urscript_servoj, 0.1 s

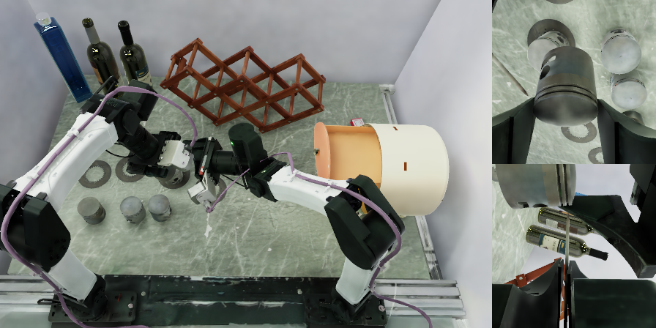R joints 42 102 61 21 -34 -108, 344 94 205, 21 94 -28, -6 29 95, 2. L joints -21 95 87 -71 17 83, 313 173 176, 9 -35 -93, -96 23 -17, 57. Camera -150 -23 944, 52 -3 -85, 0 -100 4
servoj([0.7374, 1.7787, 1.0685, 0.3670, -0.5913, -1.8888]) # right
rq_move(248) # right
servoj([-0.3637, 1.6512, 1.5219, -1.2320, 0.2949, 1.4487]) # left
rq_move(86) # left

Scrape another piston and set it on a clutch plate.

rq_move(255) # right
servoj([-0.3555, 1.6568, 1.5248, -1.2336, 0.2958, 1.4401]) # left
rq_move(207) # left
